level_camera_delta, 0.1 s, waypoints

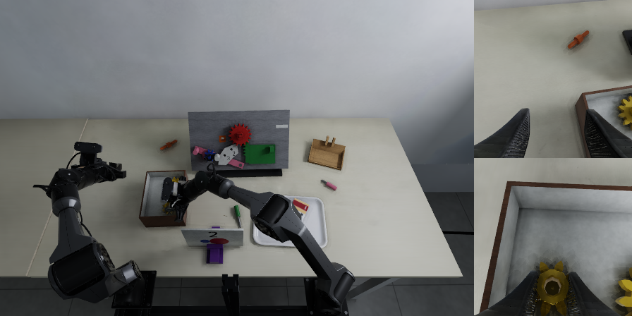R -252 948 442, -68 73 -2, -3 0 100, 26. L -415 791 506, 10 70 70, 99 0 -14, 47. Camera 1030, -1 83 56, 100 1 0

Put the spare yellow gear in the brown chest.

R500502498499500499513 L499500500500500500501
